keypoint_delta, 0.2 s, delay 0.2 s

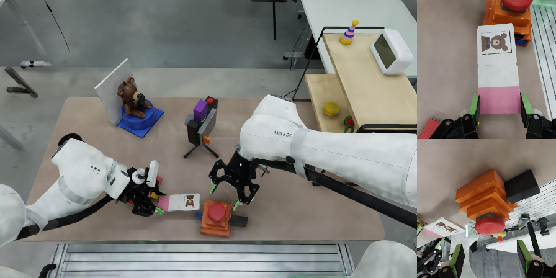R 56 754 261, -38 78 -50, 79 0 -61, 78. L -136 827 274, 67 72 -17, -2 -21 -98, 57. Camera 879, 1 85 53, 100 -2 0

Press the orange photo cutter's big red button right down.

R501502498498497498497498497 L503504488484526547487501471
